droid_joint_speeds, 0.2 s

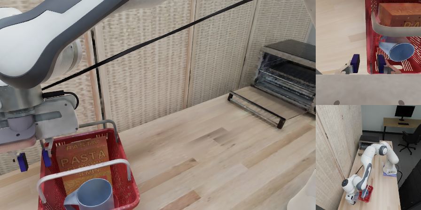R joints 23 36 33 -96 -4 119 -67, 378 529 190, -28 5 -96, -23 -97 1, 35. Camera -77 519 560, 72 -47 -51, -55 -84 1

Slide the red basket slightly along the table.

[0.14, 0.03, -0.16, -0.12, -0.20, 0.27, 0.11, 0.55]
